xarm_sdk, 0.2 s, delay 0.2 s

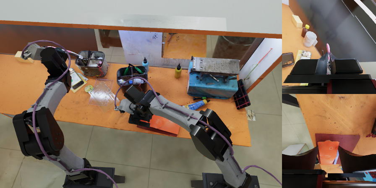R 279 65 34, 7 27 -96, 99 -15 3, 72. L 535 486 262, 81 59 -9, 50 -60 63, 6. Camera -2 4 854, 45 10 -89, 6 -99 -8
right.set_servo_cartesian([279.0, 65.3, 34.5, 178.2, -15.9, 82.0])
right.set_gripper_position(708)
left.set_servo_cartesian([535.0, 486.2, 262.3, 97.8, -50.5, 120.0])
left.set_gripper_position(55)

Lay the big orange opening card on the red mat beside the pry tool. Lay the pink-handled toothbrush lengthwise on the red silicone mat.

right.set_servo_cartesian([272.6, 66.6, 22.1, 180.5, -15.1, 81.9])
right.set_gripper_position(303)
left.set_servo_cartesian([535.0, 486.2, 262.4, 97.5, -50.5, 120.2])
left.set_gripper_position(0)
